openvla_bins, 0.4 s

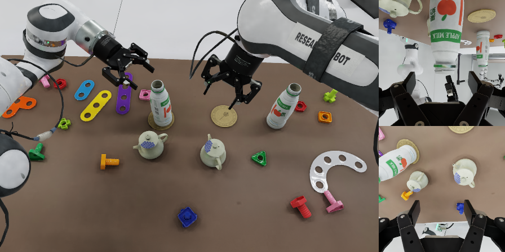R 77 -71 645, -35 61 71, 85 52 -3, 74. L -133 -141 727, 79 62 6, 53 -71 46, 80. Camera 762, 0 -51 -86

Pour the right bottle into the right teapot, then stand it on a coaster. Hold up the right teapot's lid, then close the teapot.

200 112 119 105 123 175 255 171 143 89 146 61 137 145
